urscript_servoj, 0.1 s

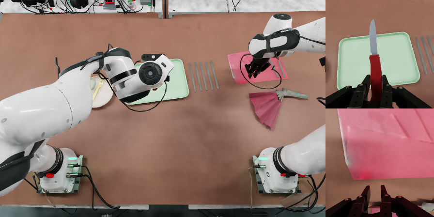R joints 15 17 -10 -132 4 135 -6, 466 -484 72, -21 -4 -98, 14 -99 1, 25. L joints -133 21 74 -130 7 148 -68, 361 56 215, 45 1 -89, 1 -100 0, 27. Camera -97 12 1028, 36 1 -93, 0 -100 -1
servoj([0.2642, 0.2883, -0.1762, -2.2969, 0.0690, 2.3645, -0.0976]) # right
rq_move(185) # right
servoj([-2.3152, 0.3600, 1.2984, -2.2647, 0.1165, 2.5909, -1.1853]) # left
rq_move(178) # left

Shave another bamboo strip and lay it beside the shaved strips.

servoj([0.2117, 0.2579, -0.2018, -2.3511, 0.0662, 2.4412, -0.1936]) # right
rq_move(255) # left
